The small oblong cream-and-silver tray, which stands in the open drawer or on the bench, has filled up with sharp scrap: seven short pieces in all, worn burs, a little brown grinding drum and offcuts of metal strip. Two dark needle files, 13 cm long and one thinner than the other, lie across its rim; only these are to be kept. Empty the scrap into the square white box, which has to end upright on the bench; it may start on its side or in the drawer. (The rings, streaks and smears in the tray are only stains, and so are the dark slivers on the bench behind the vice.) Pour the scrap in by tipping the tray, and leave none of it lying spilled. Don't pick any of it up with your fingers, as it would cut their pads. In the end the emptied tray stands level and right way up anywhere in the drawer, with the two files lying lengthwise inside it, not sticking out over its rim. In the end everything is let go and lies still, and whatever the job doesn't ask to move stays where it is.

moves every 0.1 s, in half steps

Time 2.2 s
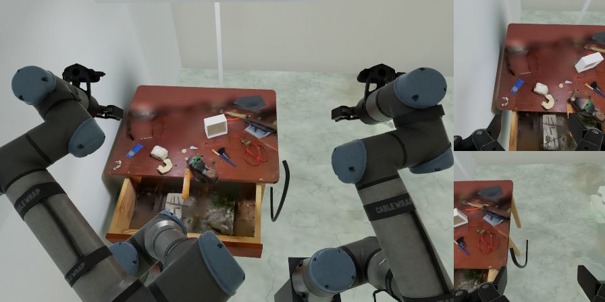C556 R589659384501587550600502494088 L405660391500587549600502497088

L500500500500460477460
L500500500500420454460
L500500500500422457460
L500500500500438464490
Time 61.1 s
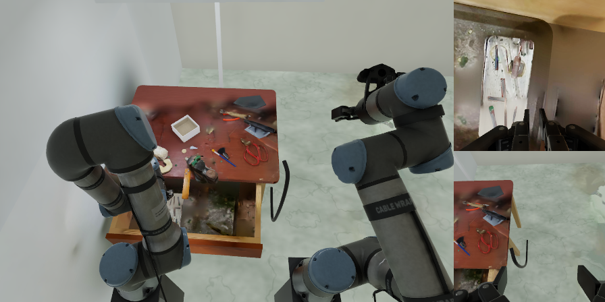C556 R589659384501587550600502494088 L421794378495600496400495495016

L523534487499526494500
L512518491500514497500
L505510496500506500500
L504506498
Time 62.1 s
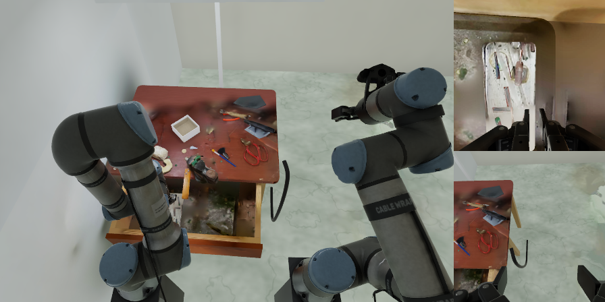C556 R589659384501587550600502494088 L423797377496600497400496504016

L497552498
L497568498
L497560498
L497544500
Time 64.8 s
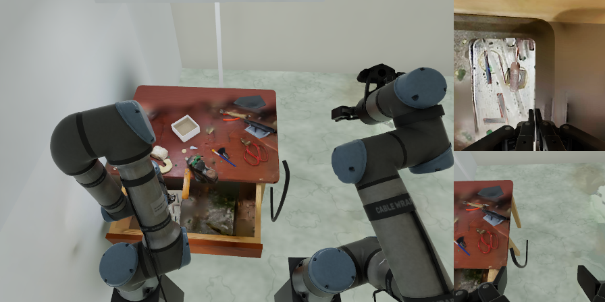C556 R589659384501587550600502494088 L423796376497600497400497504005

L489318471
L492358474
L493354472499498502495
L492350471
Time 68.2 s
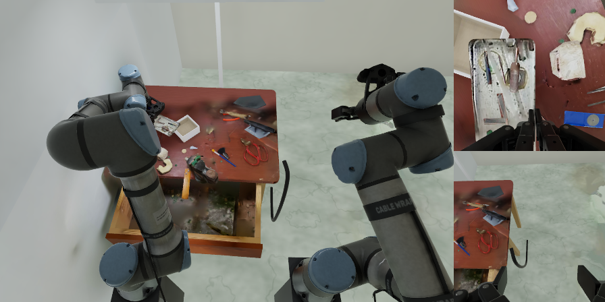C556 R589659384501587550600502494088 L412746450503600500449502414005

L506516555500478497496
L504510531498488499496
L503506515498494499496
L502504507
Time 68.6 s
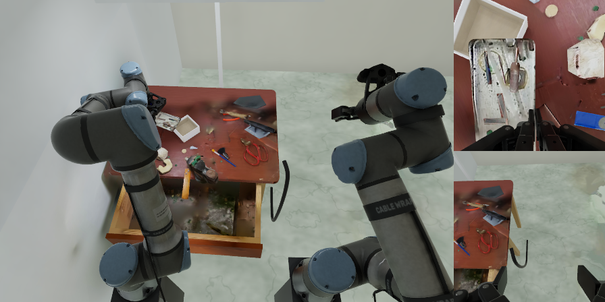C556 R589659384501587550600502494088 L412748456504600500457502410005

L502502504
hold
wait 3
L504500501498498509496
L507500500497498518496
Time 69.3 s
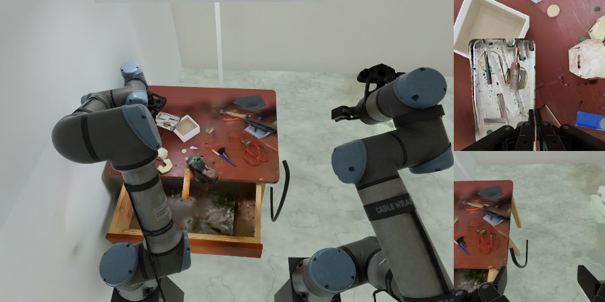C556 R589659384501587550600502494088 L412748457503600500458501409005

L509500502495498526496
L510500503493498532496
L510488503494498541496
L510476503495500546496
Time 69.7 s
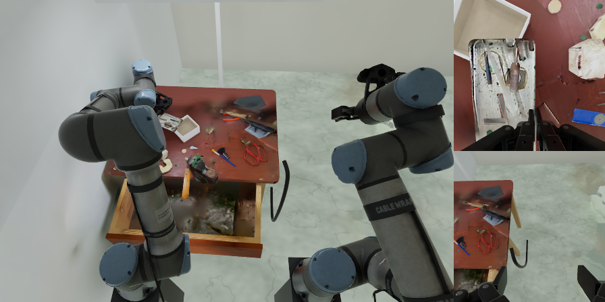C556 R589659384501587550600502494088 L414748457490600497459493409005

L512466501496500548496
L512462501499500547496
L512462501500500543496
L512464501500500540496
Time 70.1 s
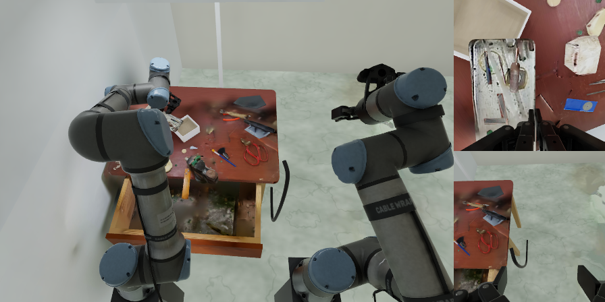C556 R589659384501587550600502494088 L415744457472596496461485409005

L512468501499500537496
L513472500500500536496
L513472500499500534496
L516472499500500533496
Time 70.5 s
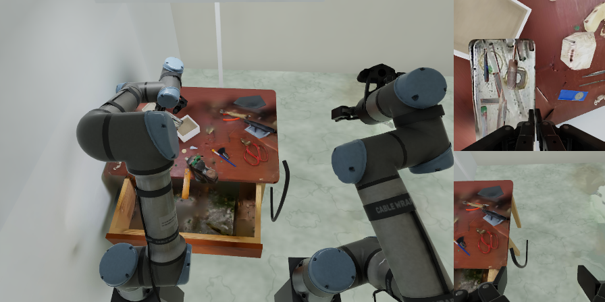C556 R589659384501587550600502494088 L416740457459591496464479409005

L517472501500500536496
L520470500499500537496
L524468501499500544496
L530466500499500550496
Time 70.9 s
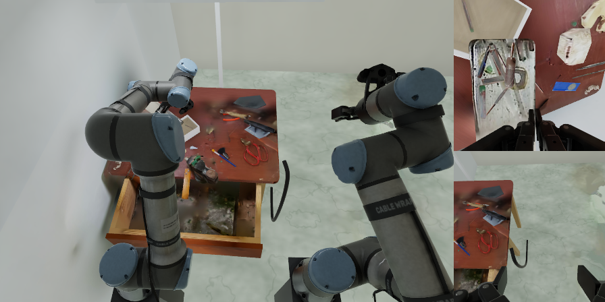C556 R589659384501587550600502494088 L419737457444583495468473409005

L537464501500500556496
L542462502499500560496
L544466501499502560496
L546468502499502557496
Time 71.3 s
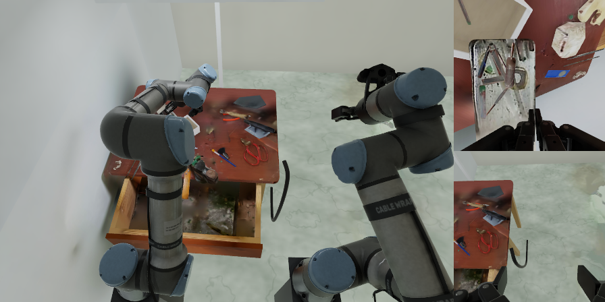C556 R589659384501587550600502494088 L424733457426567495476466409005

L538476504500502546496
L538478504500502543496
L538480504500502543496
L530484503499500534496
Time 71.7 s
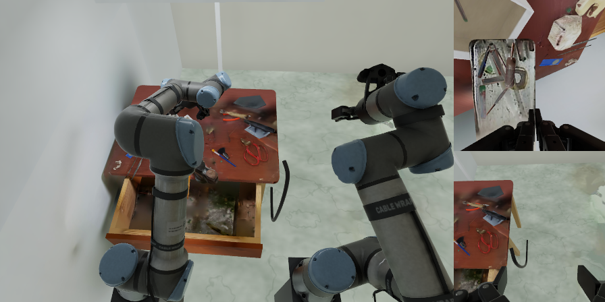C556 R589659384501587550600502494088 L428730457415552495482461410005

L532486502499500534496
L532486502499500534496
L534488501499500537496
L537488501499502537496
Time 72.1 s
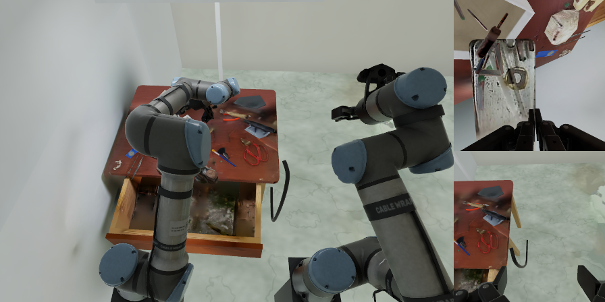C556 R589659384501587550600502494088 L432728457408539494488459410005

L532492502500502530496
L529492502501502528496
L529492502499502527496
L526492502501500526496
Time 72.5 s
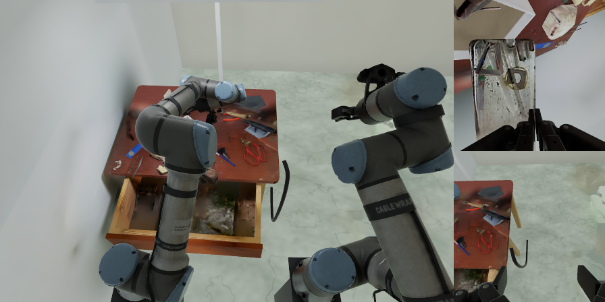C556 R589659384501587550600502494088 L436727457404527495493457410005

L526494502501500526496
L524494501499500524496
L522496501500500523496
L522496501500500520496
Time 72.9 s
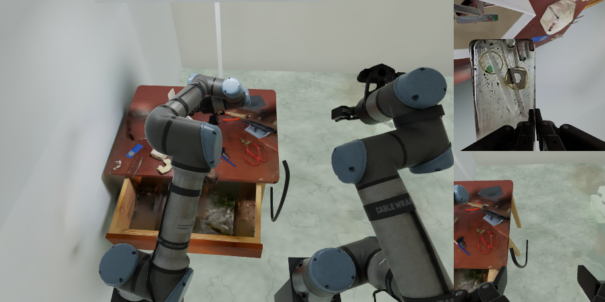C556 R589659384501587550600502494088 L439727457402518494497457410005

L516498502501502516496
L514498501499502514496
L514498501499502514496
L513498500500500513496
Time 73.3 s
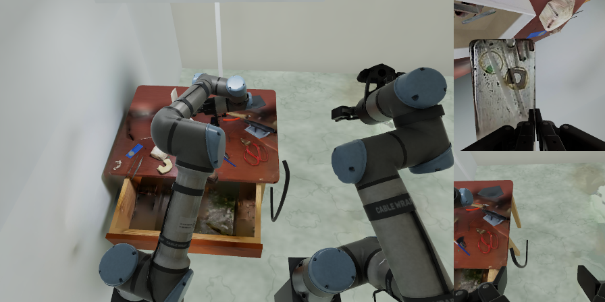C556 R589659384501587550600502494088 L441726458401510495500457410005

L513498500500500513496
L512500501499500512496
L512500501500500510496
L510500500500500510496
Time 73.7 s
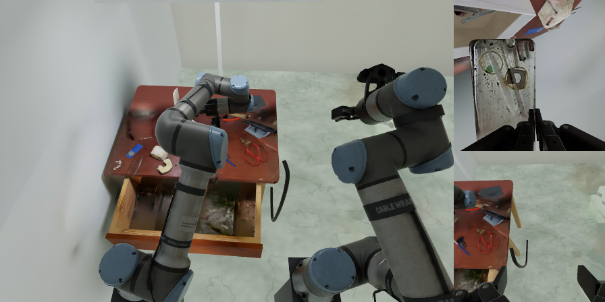C556 R589659384501587550600502494088 L442726458400505495502457410005

L509500502500500507496
L507500500500500507496
L507500500500500507496
L507500500500500507496
